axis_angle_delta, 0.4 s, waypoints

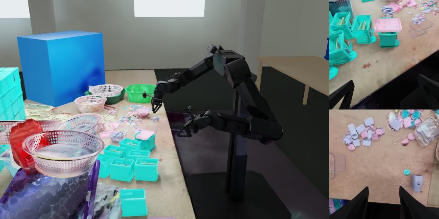R 430 -143 111, 28 7 -96, 4 -100 -6, 48. L 315 304 155, 73 -38 -57, -46 -89 0, 99. Camera 567 1784 823, -10 -93 -34, -99 11 0

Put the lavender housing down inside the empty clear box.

right position: -2.3 -8.1 -4.2; rotation: -0.31 0.61 -0.73 10.7; gripper: 4.7
left position: 0.0 0.0 0.0; rotation: -0.10 0.12 0.99 0.1; gripper: 9.9
